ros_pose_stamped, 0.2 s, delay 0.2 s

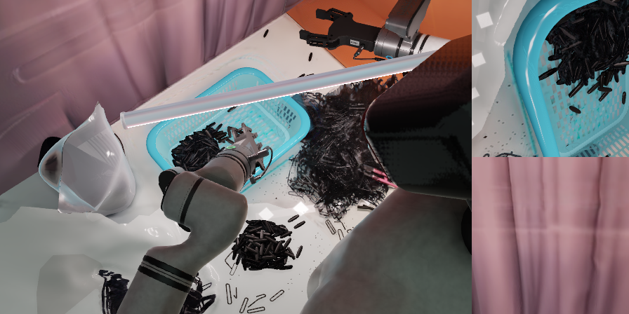R 424 -317 147, 93 26 -26, 27 -96 -2, 62. L 314 -54 114, 33 -58 -74, 84 -17 51, 13. Camera 68 206 789, 33 -28 -90, -66 -76 0
right_pose: {position: {x: 0.4238, y: -0.3166, z: 0.1467}, orientation: {x: -0.787, y: -0.102, z: -0.602, w: 0.088}}
right_gripper: {position: 0.0620}
left_pose: {position: {x: 0.3144, y: -0.0535, z: 0.1141}, orientation: {x: 0.765, y: 0.534, z: -0.033, w: 0.359}}
left_gripper: {position: 0.0134}

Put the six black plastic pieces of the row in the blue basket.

left_pose: {position: {x: 0.2536, y: -0.0470, z: 0.1132}, orientation: {x: 0.756, y: 0.571, z: -0.107, w: 0.302}}
left_gripper: {position: 0.0126}
